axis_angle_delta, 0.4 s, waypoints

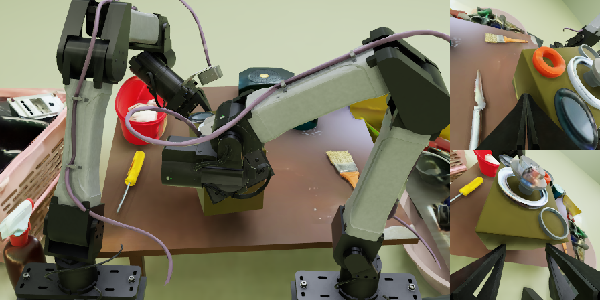R 150 -28 155, 81 -4 -59, 24 -89 39, 60. L 326 27 142, -30 -76 -57, -93 11 34, 1. Camera -670 -36 766, 82 3 -57, 4 -100 0

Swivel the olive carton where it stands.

right position: 3.6 0.6 3.0; rotation: 0.50 -0.50 0.71 8.8; gripper: 5.9
left position: -0.9 0.2 2.7; rotation: -0.12 0.67 0.74 9.6; gripper: 0.1
